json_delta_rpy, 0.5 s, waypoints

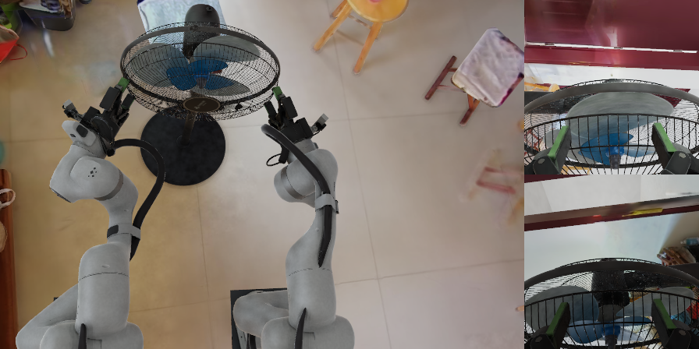R 595 -274 974, 92 39 0, -2 7 -100, 91. L 605 118 972, 88 -47 1, 3 8 100, 91. Camera 0 -3 2250, 26 -17 -95, -5 -98 17

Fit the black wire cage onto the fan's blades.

{"right": {"position": {"x": 27.6, "y": 34.8, "z": 8.0}, "rotation": {"roll": -0.8, "pitch": -1.8, "yaw": 4.0}}, "left": {"position": {"x": 32.4, "y": -35.5, "z": 8.0}, "rotation": {"roll": 1.4, "pitch": -1.7, "yaw": -4.0}}}
